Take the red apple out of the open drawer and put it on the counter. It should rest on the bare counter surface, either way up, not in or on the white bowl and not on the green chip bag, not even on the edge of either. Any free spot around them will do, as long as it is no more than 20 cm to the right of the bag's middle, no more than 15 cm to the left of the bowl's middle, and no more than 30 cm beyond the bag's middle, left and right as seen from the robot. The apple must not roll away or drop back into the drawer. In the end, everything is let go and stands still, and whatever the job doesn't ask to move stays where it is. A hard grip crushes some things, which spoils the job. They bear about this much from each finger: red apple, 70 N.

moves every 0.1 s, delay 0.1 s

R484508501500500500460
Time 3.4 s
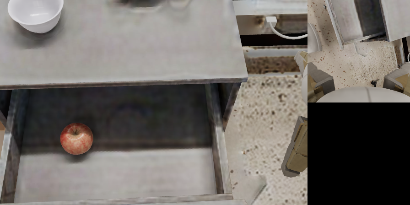C559 R551629318478595523478518404166e560589210

R468515503501501500460
R452525500501500499468
R444533496501500499487
R441538493
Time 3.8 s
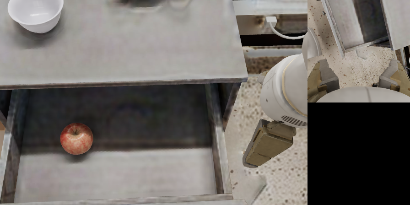C559 R536637319479594525475519405122e558588209

R443539491501500498500
R443541492
R442541492501499499500
R442541496501500499500
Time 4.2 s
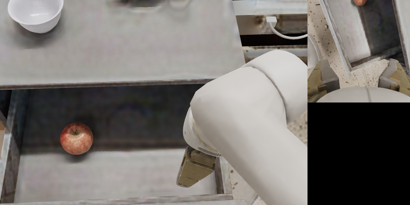C559 R513654316480594527474521406120e555587209

R442540499502500498500
R440540506
R440540511500499499500
R440538520500500499500
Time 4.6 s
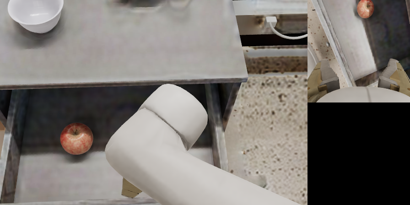C559 R489670318482594530472524407120e553589221

R440536526
R443535533500499500500
R447535538500499499500
R458537538500500499500
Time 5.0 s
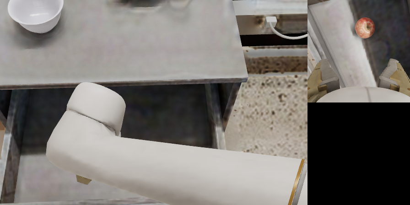C559 R467683330484593532471527408120e546594248

R465539535
R479535525
R487531516500500499500
R495517508
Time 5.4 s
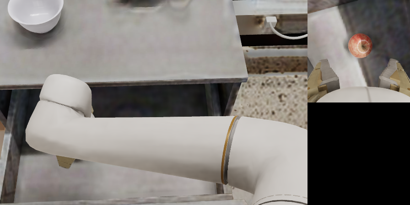C559 R455697342485593532471527408120e537601268

R497507501
hold
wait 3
R497517506
R494533512
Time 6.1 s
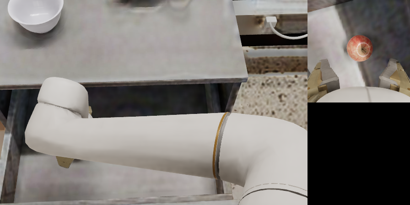C559 R454701344485593533471528408120e535603271

R494542511
R494540511
R495533509
R496526507
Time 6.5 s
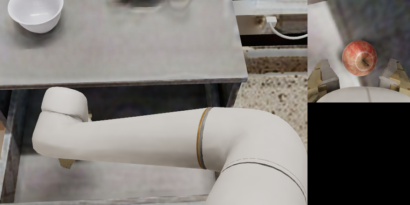C559 R451716349485593533471528408120e531608279

R498511503500500500460
R500500500500500501460
R500496500500500501460
R500498499500500500460
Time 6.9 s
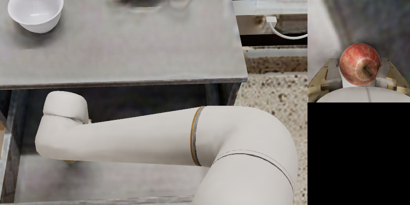C559 R451720351485593533471528408083e529610283

R500499499500500500460
R500499499500500500460
R500499499500500500460
R500487495
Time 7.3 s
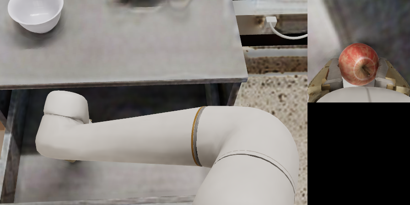C559 R451720351485593533471528408079e530610282

R501475491
R504455486
R508443480
R512435480
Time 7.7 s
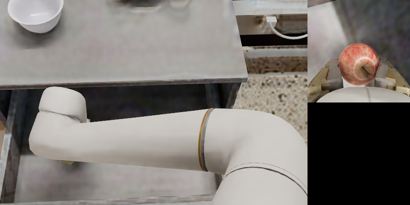C559 R452709345485594532471526408079e533605275

R514433481
R517430489
R519429495
R523433509
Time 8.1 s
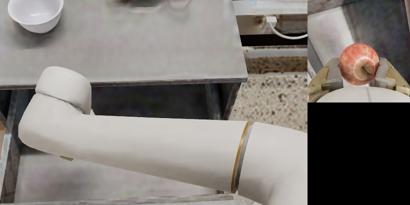C559 R459683337486594531472527408079e540597261

R525436522
R524448539
R522458550
R518476559
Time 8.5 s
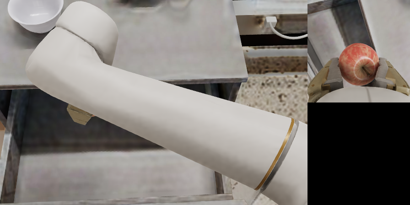C559 R469659348485593533472528408079e542596258

R514486564
R510498561
R506505555
R503510541
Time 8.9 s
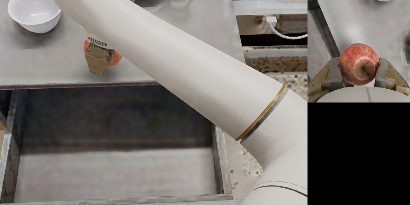C559 R474654372485593533471528408079e536602271

R501512531
R501507517
R501502506e494499502
R500498502e496496498
